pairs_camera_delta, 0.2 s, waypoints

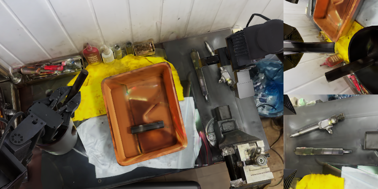R 256 -113 1011, -5 1 100, -98 20 -5, 103. L -194 -2 829, 33 -50 80, -82 -58 -2, 22. Camera 1073, 0 -26 -97

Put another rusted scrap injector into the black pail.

R: position x=+0 y=+0 z=+0 rotation rx=+0.0 ry=+0.0 rz=+0.1 | L: position x=-69 y=+20 z=-11 rotation rx=+8.5 ry=+4.8 rz=-15.0 grip=-21
